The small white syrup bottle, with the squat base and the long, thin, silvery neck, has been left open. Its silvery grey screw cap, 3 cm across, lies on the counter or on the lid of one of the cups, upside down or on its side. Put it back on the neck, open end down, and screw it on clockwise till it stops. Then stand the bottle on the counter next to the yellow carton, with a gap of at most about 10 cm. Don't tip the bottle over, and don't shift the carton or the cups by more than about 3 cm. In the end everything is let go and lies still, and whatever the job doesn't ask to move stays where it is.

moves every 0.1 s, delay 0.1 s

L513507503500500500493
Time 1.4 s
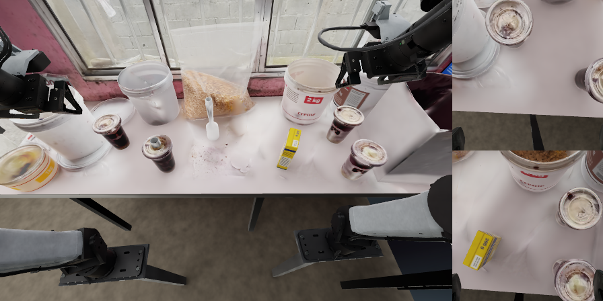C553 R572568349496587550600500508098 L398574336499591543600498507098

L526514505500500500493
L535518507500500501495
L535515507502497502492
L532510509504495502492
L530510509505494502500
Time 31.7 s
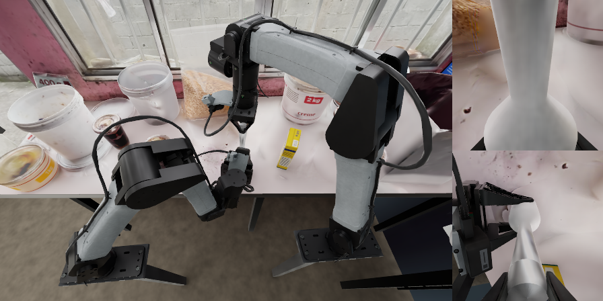C553 R507603348500600502532498595028 L508640351526515595596500473047

R501506499498560500500
R500506499498542500500
R499506499497530501500 L497501500
R499506500498523501500 L497501500
R499506500498518501500 L497501500
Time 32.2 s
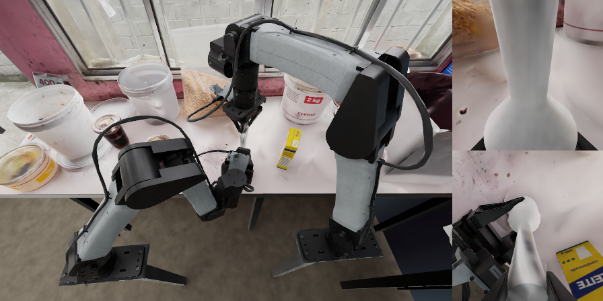C553 R507603348502600502572497569028 L509640351528515595596500472047

R498506500498515501500 L497501500
R499506499497513501500 L498501500
R499506499497511501500 L497501500
R498506498497510501500 L498501500
R498506498497508501500 L498501500
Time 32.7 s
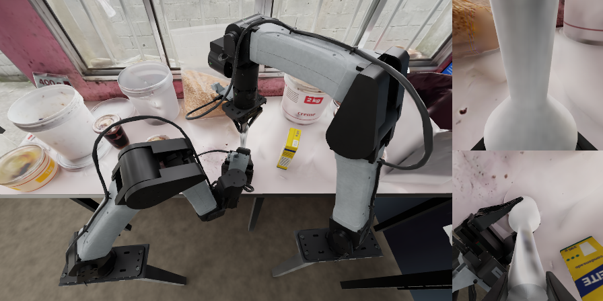C553 R507603348502600502577497564027 L509640351528515595596500472047

R498506498497507501500 L498500500
R498506498497506501500 L498500500
R498506498497506501500 L498500500
R498506498497506501540 L498500500
R498506498497506501540 L498500500
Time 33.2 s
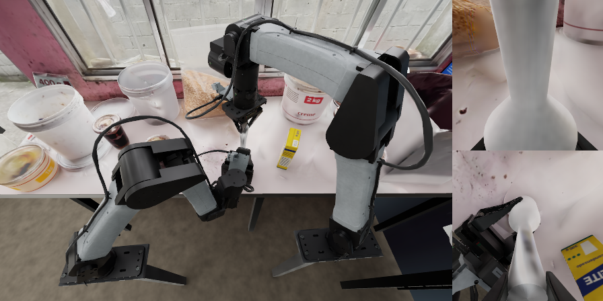C553 R507603348502600502579497562035 L509640351528515595596500472047

R498504499498503501527 L498500500
R499496501
R500491502503497501500
R501491502503496501500
R501491502503496501500
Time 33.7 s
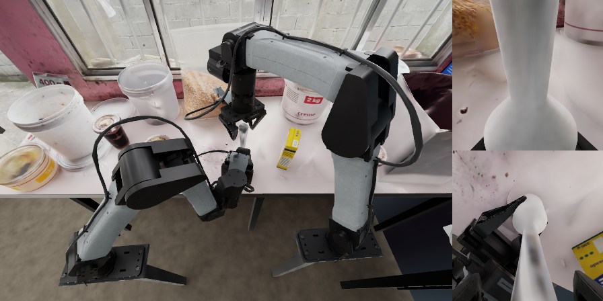C553 R506607347502600498583499556069 L509640351528515595596500472047

R501491502503496501500
R501478502506497504505
R501465503510498507505
R502453503513499510507
R503445502515499512505
R506445499516499513505 L505486495
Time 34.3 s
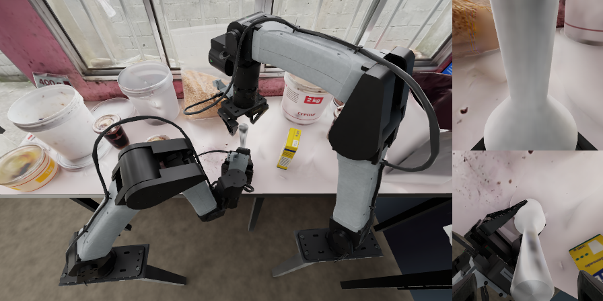C553 R506598348495600506582501558077 L509639351528515595596500472047

R508449495515499512500 L512472491
R506466496510499508500 L524472482
R503483498506499504500 L535473478
R500496502 L542473478502501494490
R499501503 L536473485502501492490
